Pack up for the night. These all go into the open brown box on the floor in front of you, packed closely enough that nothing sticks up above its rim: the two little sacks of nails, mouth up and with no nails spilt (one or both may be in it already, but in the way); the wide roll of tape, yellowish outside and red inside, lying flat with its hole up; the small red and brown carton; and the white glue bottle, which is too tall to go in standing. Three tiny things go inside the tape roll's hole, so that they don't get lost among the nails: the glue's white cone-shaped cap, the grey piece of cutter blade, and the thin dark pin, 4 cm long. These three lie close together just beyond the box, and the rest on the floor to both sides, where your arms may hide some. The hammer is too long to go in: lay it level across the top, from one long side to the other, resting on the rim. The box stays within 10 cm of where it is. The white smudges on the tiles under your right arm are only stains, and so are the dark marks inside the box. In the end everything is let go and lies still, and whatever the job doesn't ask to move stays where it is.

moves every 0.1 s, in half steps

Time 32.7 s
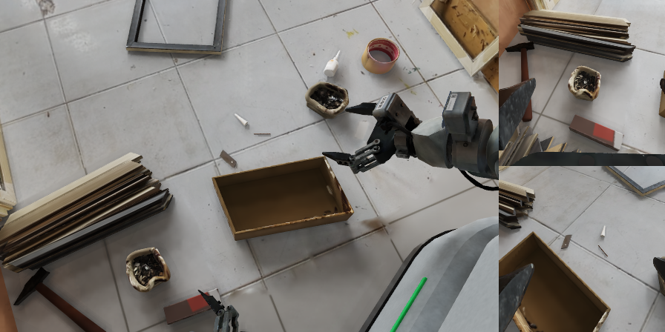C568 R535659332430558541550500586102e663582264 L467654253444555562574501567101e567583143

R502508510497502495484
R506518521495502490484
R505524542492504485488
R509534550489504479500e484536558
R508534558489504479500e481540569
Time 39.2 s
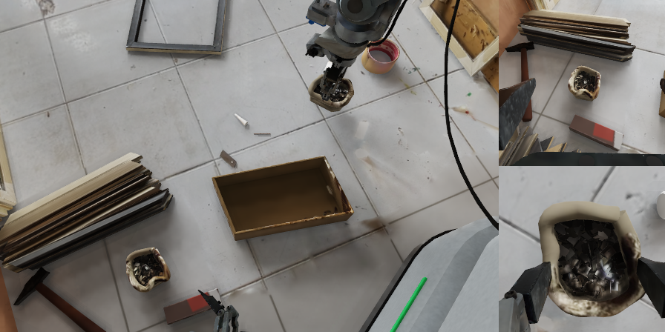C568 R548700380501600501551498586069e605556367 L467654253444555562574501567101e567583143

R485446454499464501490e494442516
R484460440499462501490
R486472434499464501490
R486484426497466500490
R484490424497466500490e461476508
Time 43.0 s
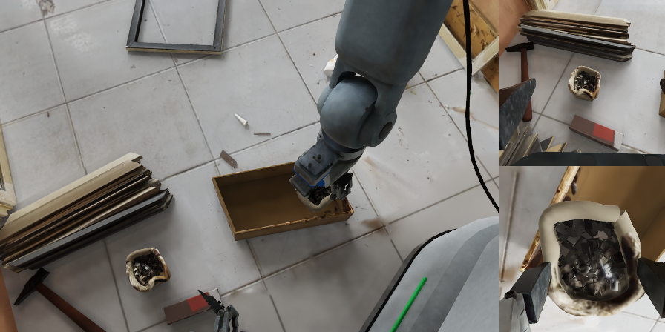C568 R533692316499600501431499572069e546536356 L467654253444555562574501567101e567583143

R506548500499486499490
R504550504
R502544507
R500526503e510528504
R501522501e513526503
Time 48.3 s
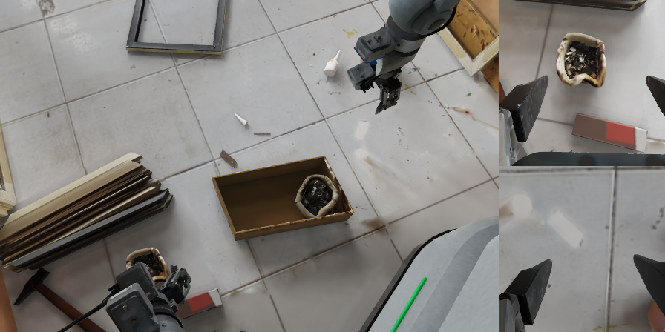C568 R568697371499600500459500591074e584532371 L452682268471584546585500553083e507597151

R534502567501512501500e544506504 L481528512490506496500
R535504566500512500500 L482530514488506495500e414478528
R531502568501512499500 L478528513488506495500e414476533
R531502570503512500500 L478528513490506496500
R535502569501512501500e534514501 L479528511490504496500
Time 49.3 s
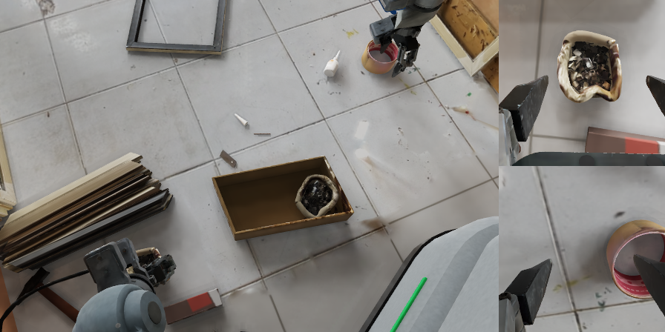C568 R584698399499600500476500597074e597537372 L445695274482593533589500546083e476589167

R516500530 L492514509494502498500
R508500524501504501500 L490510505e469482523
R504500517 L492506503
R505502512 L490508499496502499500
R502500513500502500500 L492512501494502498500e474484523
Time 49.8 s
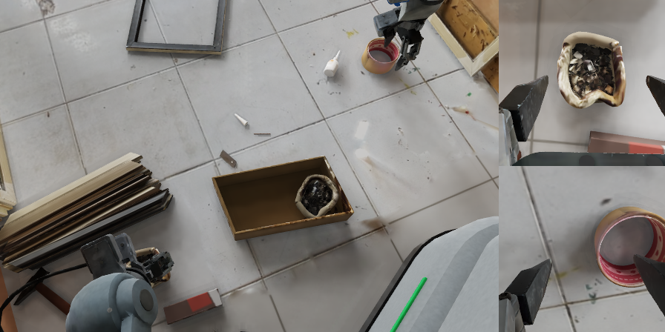C568 R587699403499600500478500598074e598538371 L444697275485594530589500545083e471587171

R503500511 L491512508496502499500e469480529
R502500513500504500500 L486510506494504500500
R502502510 L489510503
R499500507 L496506504
R497500503e508502499 L499504499e488490508
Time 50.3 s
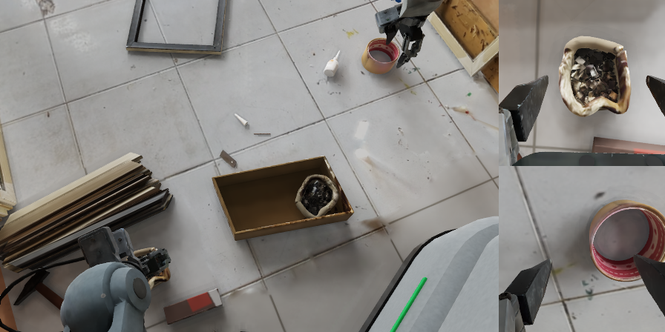C568 R588699405500600500480500598074e598539371 L443699276486595528590500544083e467585176

R496500502e508502499 Le488488508
L494498498
L496500499
hold
hold
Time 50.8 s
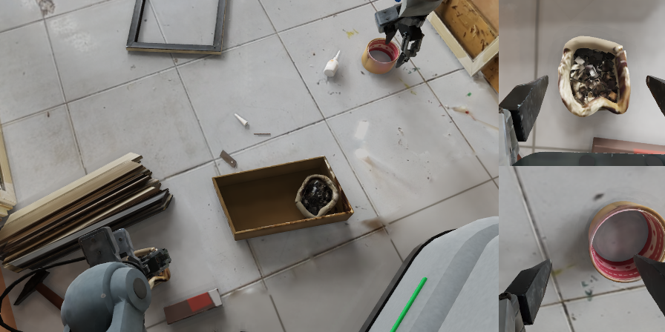C568 R587699405499600500480500598074e599539371 L443699276486595528590500544083e465583177

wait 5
L500516500
L501530499499502499500
L503534497e487492521
L500524497e481484518
L497518497
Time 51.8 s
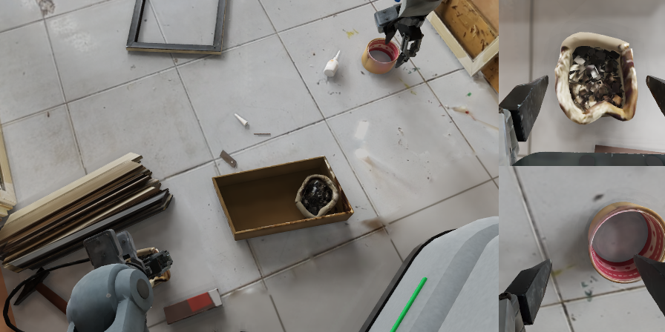C568 R587699405499600500480500598074e599539371 L443705276487595528590500543083e464583180

L500518497
L501516499
L501516499e487490515
L503518500e484486518
L499516499
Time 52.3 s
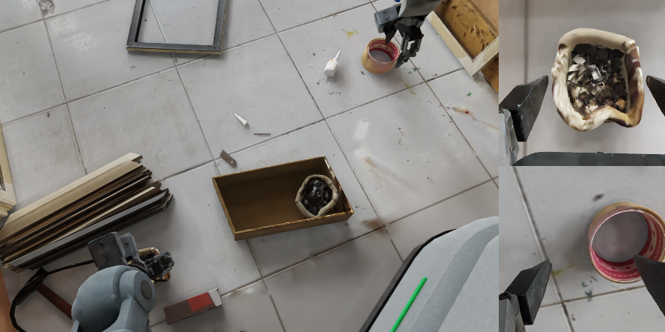C568 R587699405499600500480500598074e599539371 L442709276486595528590500543083e462582184

L499510499
L503504500
Le495494503
L504500501e495494503
hold
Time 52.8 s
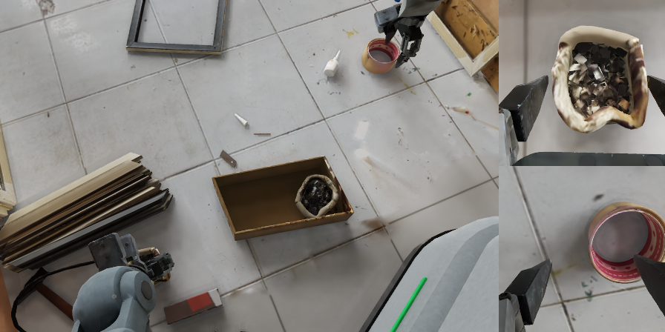C568 R587699405499600500480500598074e599539371 L442710276486595528590500543083e461581185

hold
hold
hold
hold
hold
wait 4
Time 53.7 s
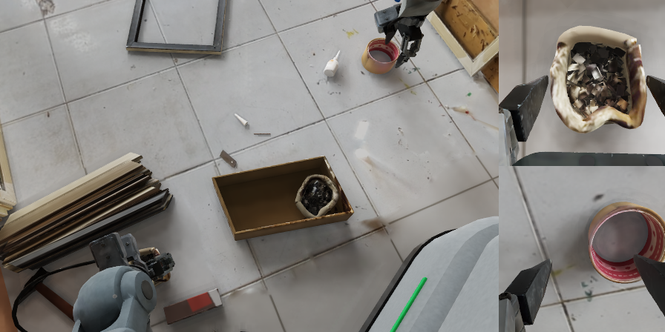C568 R587699405499600500480500598074e599539371 L443710276487595528590500543083e461581185

L500500500500502500460
L499500501500502500460
L497500500500500500460
L499500499500500500460
L499500499500500500460
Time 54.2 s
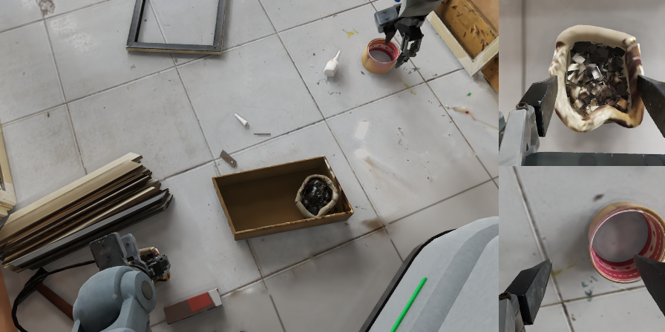C568 R587699405499600500480500598074e599539371 L443710276487595528591500542064e461581185

L499500499500500500460
L501486501
L503470503
L517454520
L530446532
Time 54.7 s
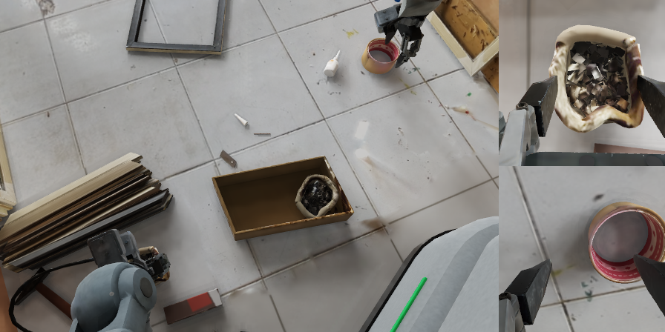C568 R587699405499600500480500598074e599539371 L444704277486595527590501543064e460579184

L548452542503508500490e482478514
L551462545503514500490e477476525
L554472545501520501490
L559478545500522500490
L559480545500522500490
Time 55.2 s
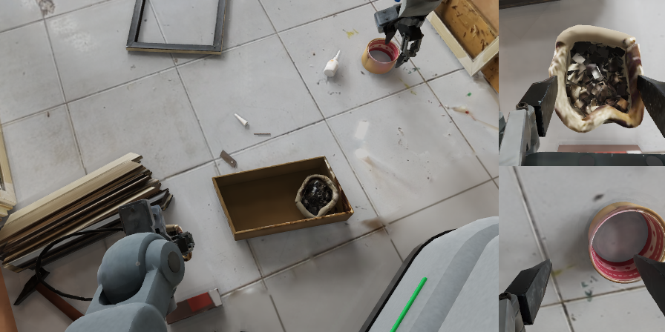C568 R587699405499600500480500598074e599539371 L457697287490595529595501530064e457576189

L558478546501520499490e481482545
L557478545501520499490e479476551
L552478544501522501490
L556480542500522500490
L561480543500522500490
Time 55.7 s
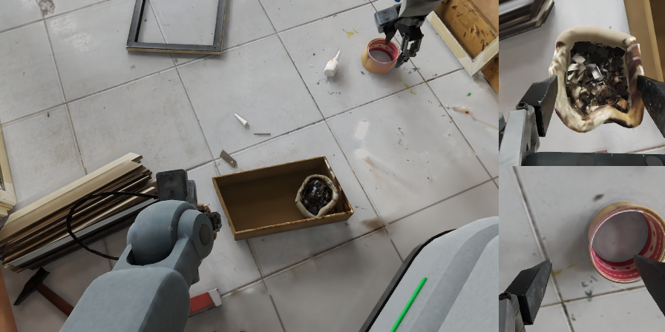C568 R587699405499600500480500598074e599539371 L471692298496595530599500513064e454573199

L557478545500520500490e487476560
L558478543500520500490e485470565
L551478542500522503490
L552480541501520501490
L534488525500512500490
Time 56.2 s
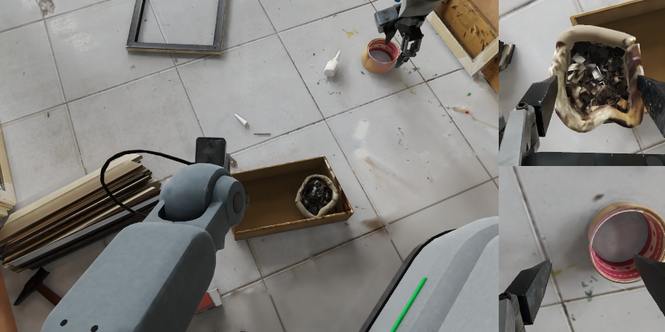C568 R587699405499600500480500598074e599539371 L484687308501595531600501496064e453570213

L531492522500512500490e493468550
L531494522500512500490e492460560
L528490525501514501490
L515496513499508501490
L512506511499506501490e501478538
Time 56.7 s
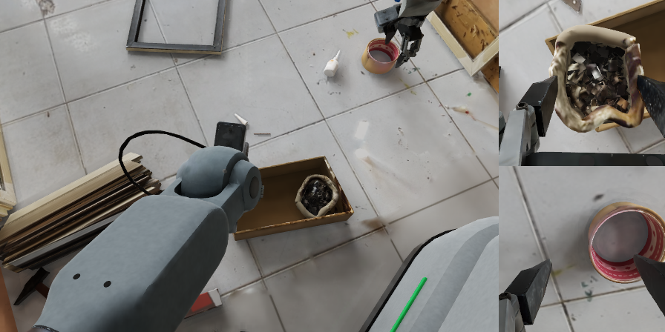C568 R587699405499600500480500598074e599539371 L491686312504595531599500487064e452565222

L513512512500506500490e501472547
L506512508500508500490
L503512505499506501490
L505510507
L509510508500506500490e506480535
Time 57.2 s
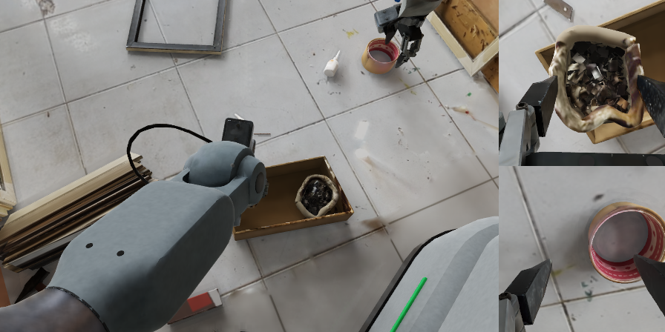C568 R587699405499600500480500598074e599539371 L493688315505595530599500483064e453562229

L509512505e505478537
L499506504
L499502501
hold
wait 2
L504516504
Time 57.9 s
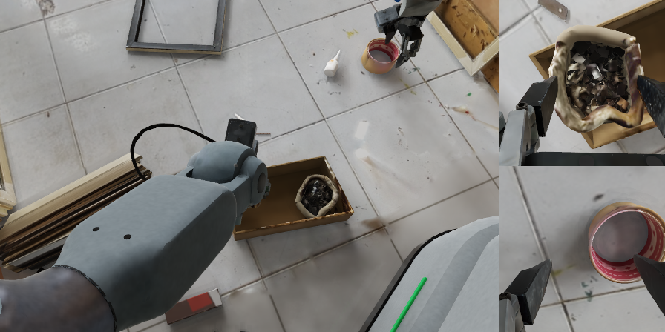C568 R587699405499600500480500598074e599539371 L494690316505595530598500481064e454560234

L510532506
L510550501
L504554496
L497550495
L497530497
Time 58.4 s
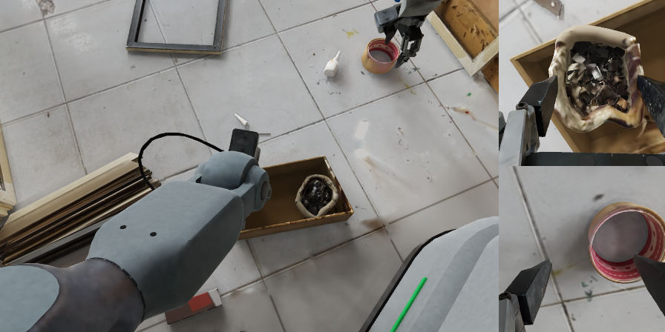C568 R587699405499600500480500598074e599539371 L496700316506595530598500481064e457566237

L499522499
L500522500
L500526500
L500522500
L499518499
